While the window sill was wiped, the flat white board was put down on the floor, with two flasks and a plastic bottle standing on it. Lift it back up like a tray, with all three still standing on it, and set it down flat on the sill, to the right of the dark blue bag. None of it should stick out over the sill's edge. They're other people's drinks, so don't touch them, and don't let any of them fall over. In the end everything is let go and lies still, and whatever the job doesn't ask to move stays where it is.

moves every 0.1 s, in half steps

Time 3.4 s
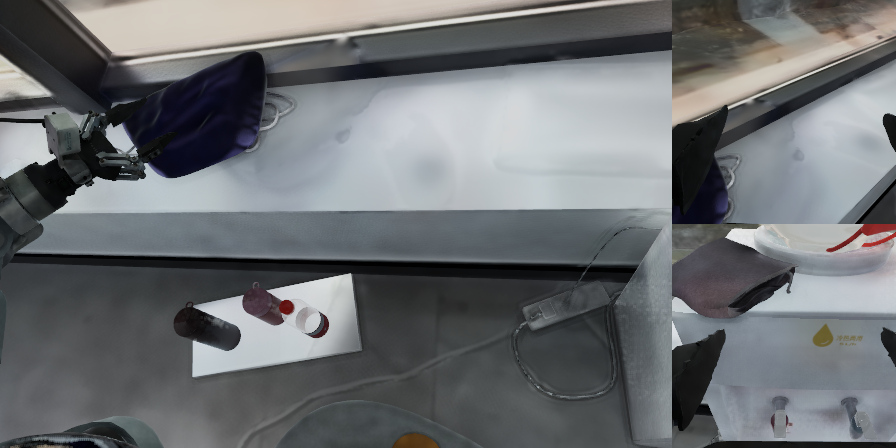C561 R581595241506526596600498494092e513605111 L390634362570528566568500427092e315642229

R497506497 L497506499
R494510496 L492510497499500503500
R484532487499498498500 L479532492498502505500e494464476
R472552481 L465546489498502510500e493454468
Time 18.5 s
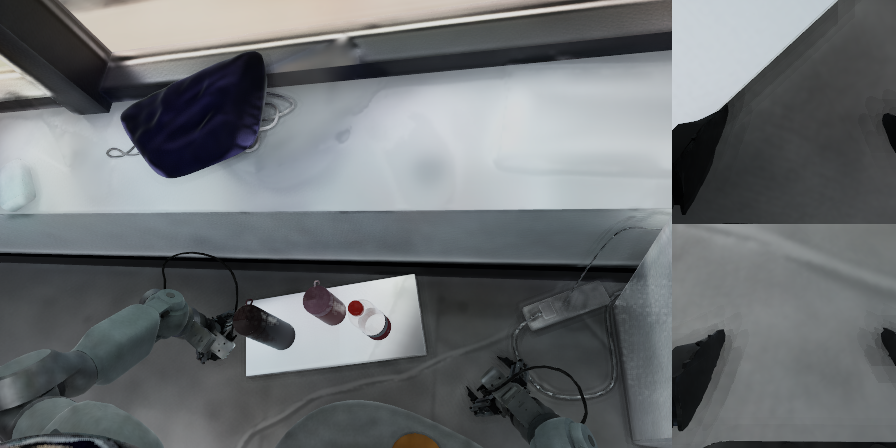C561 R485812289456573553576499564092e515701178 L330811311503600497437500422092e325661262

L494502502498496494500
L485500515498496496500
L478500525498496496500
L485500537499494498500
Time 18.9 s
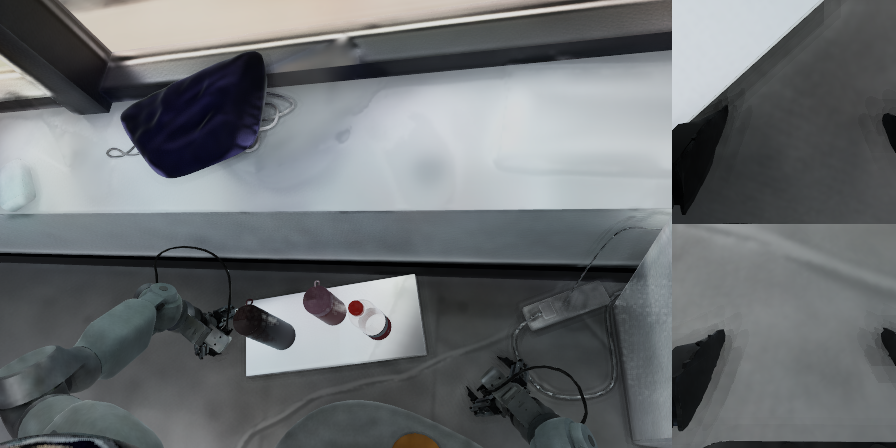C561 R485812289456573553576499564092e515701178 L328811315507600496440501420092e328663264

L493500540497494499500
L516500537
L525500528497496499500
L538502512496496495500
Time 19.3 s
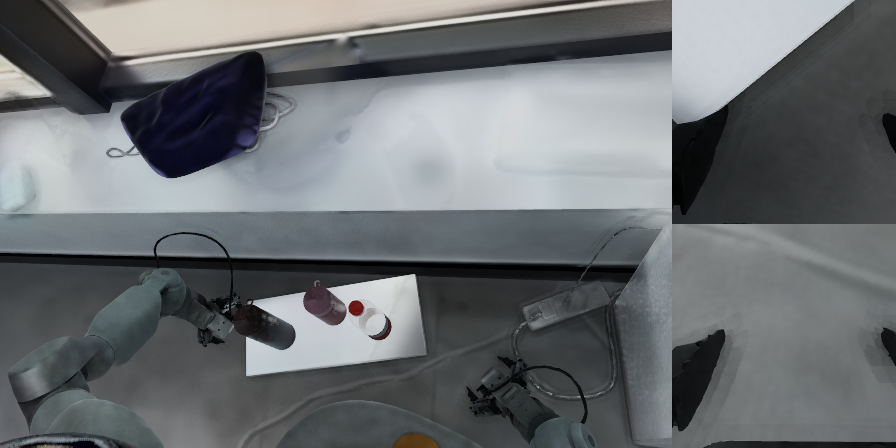C561 R485812289456573553576499564092e515701178 L330811321508600495442500419092e331667267

L544500505495496493500
L542500502497498493500
L539500501499498492500
L535500496498498494500
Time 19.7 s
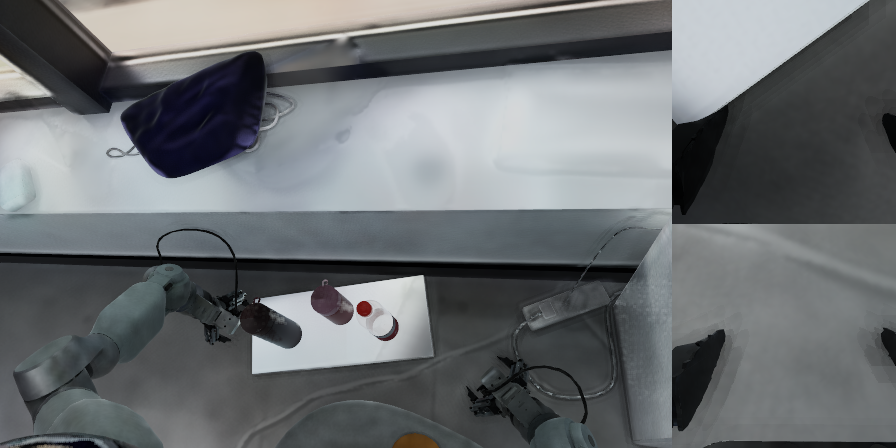C561 R485812289456573553576499564092e515701178 L336811322511599493444500417092e333668268

L533500495498500494500
L533502497497500493500
L524502496
L523500497
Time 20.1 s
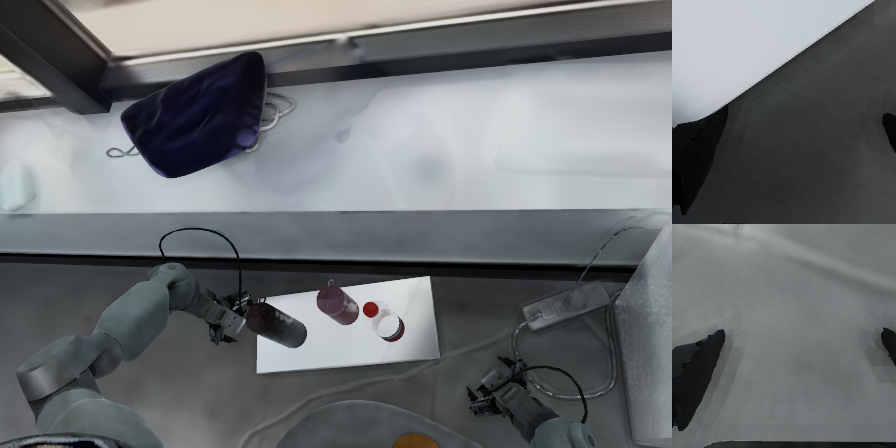C561 R485812289456573553576499564092e515701178 L339811321513599492445500417092e333669268

L522500495498498494500
L526500495497498493500e502498510
L523500497498498494500e502496510
L514500498
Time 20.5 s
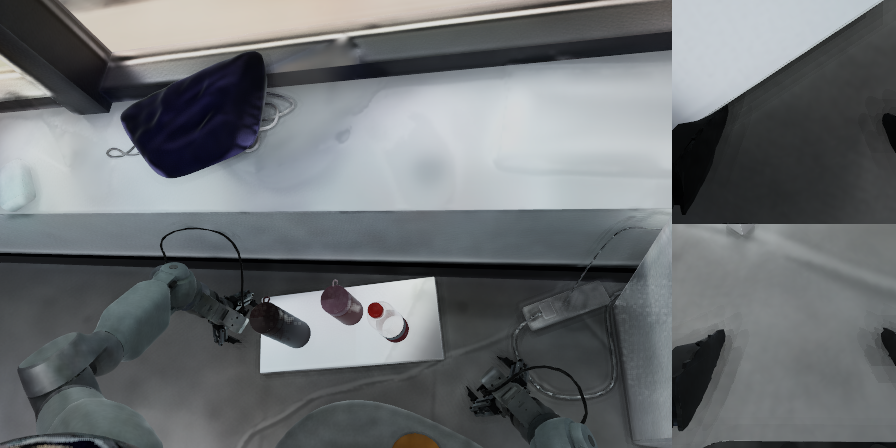C561 R485812289456573553576499564092e515701178 L342811321516598490446500416092e333669269

L508500499
L508500499
L508500499
L508498499
L506498499
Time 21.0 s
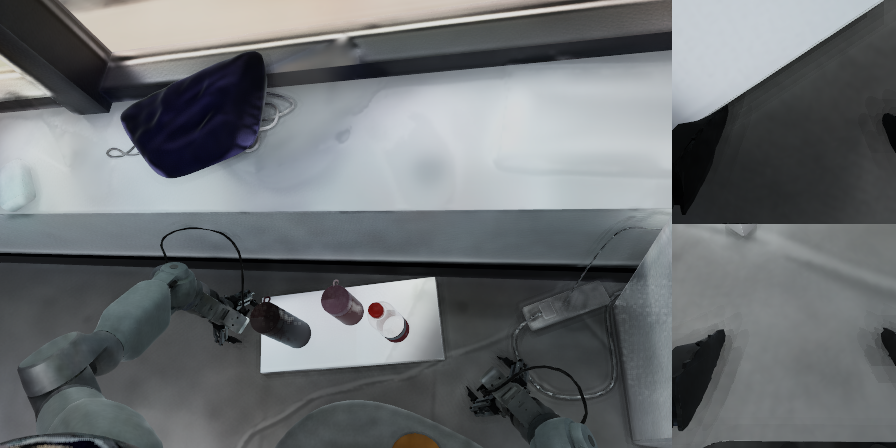C561 R485812289456573553576499564092e515701178 L343811321516598490446500416092e333669269

L504500498
hold
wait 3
Le497482523
Le496464547
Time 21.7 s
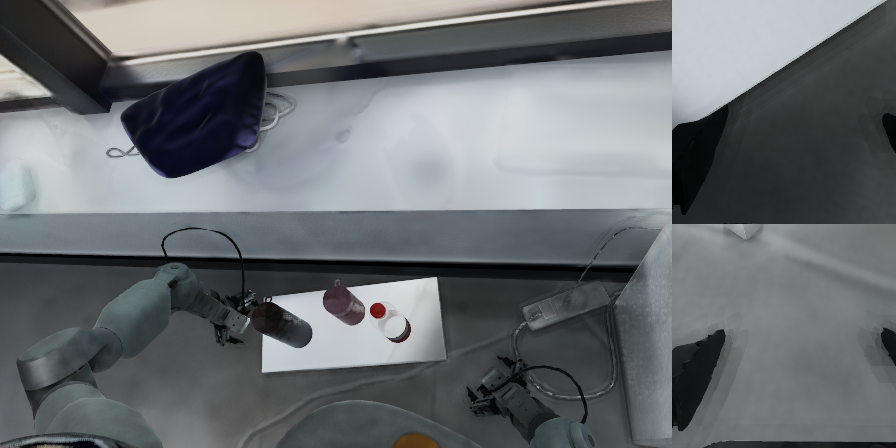C561 R485812289456573553576499564092e515701178 L344811321517598490447501415092e333666272

L496500500e501458558
L493500499e506460560
L493492520e511456567
L493484544508496499500e518454573
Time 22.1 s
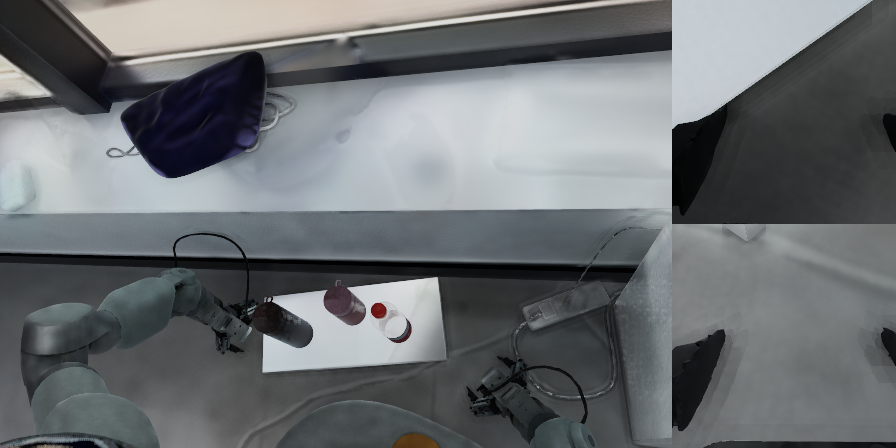C561 R485812289456573553576499564092e515701178 L344813315516598486444497418093e334661281

L494482548510492498500e527454578
L493482549511492500500e535454581
L493482549511492500500e545456585
L493482549511492500500e556458589
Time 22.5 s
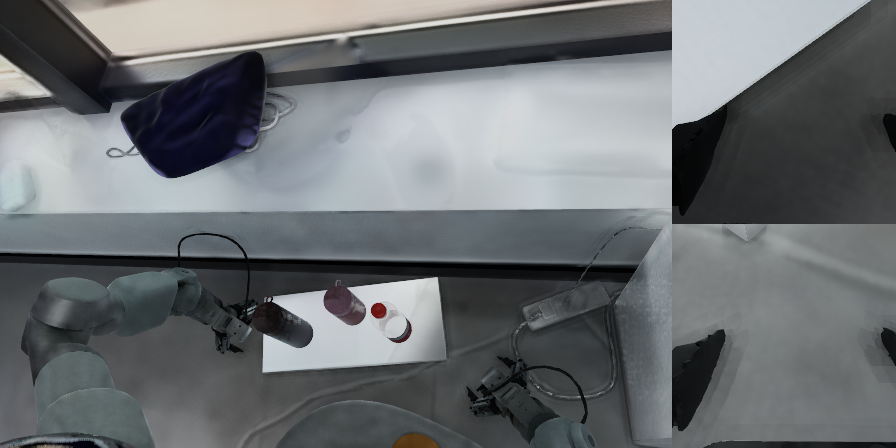C561 R485812289456573553576499564092e515701178 L344813315516598485443497418093e339656292

L493482549511492500500e545466570
L491482550511492500500e533472551
L491482550511492500500
L493482549511492500500
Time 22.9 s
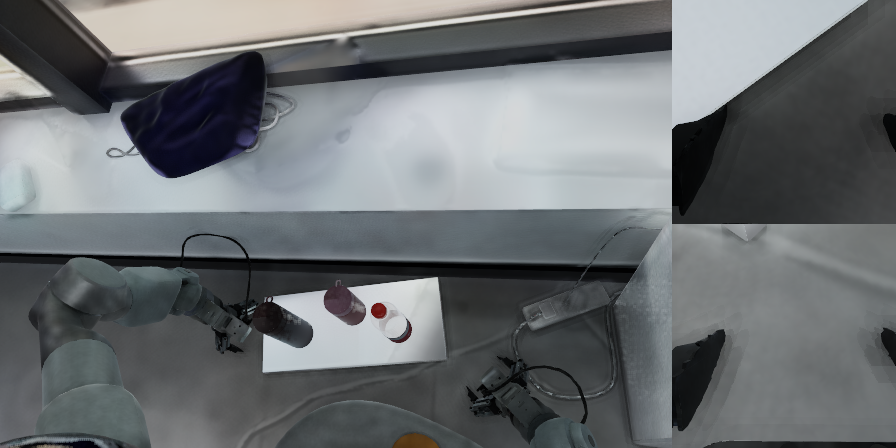C561 R485812289456573553576499564092e515701178 L344813315516598485442497418093e344654298

L493482551511490500500
L493482551511490500500
L493484551511490500500
L493484551511488500500
